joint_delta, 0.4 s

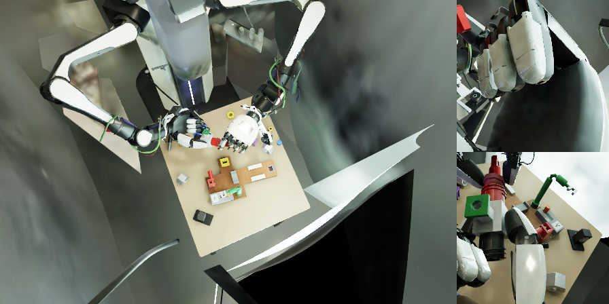R joints -43 -49 48 -95 44 -120, 336 -43 120, 76 39 -51, 63 -62 46, 31, tips 43 101 66, 46 45 72, 22 75 5, 35 74 -9, 46 75 -28. L joints 37 -58 50 12 -44 47, 376 5 135, -38 -77 -51, 62 -63 47, 24, tips 39 -99 72, 39 -47 74, 22 -73 14, 36 -74 -2, 51 -73 -16. Camera 766 -135 1452, -26 10 -96, 37 93 0

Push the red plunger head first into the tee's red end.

R500500500500500500485t500500500i500500500 L507489491487492524489t500500500
